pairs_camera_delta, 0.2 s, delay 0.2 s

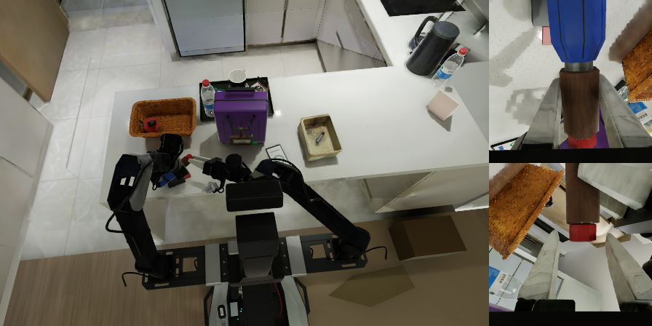R -201 -15 1056, -92 -31 22, -29 20 -94, 45. L -256 11 1072, -2 4 100, -58 -81 2, 34. Camera 1065, -2 -46 -89

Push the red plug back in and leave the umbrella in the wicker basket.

R: position x=+65 y=-16 z=-11 rotation rx=-19.6 ry=-0.5 rz=+5.8 grip=+1 | L: position x=-6 y=-23 z=+0 rotation rx=+2.3 ry=-2.4 rz=+2.2 grip=-34
